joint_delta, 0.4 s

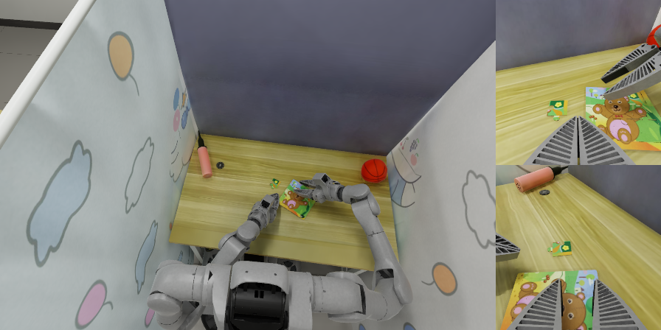R joints -72 -51 -2 -115 16 -45 54, 505 -188 43, 39 58 -71, 83 -55 0, 46. L joints 91 8 36 -138 0 59 12, 444 -79 55, 75 -38 -54, -45 -89 0, 0. Camera -85 33 1292, 48 2 -88, 8 -100 2

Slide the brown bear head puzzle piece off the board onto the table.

R488495504521498536505501
